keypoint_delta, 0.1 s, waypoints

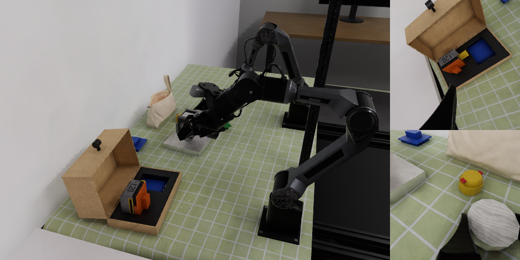R 11 726 1341, -85 50 -17, -20 0 98, 58. L -8 492 795, -67 70 24, 62 34 71, 81. Camera 745, 0 52 86, 100 0 0

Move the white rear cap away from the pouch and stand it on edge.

R501490500492499538508499457 L500500500502501504497498497
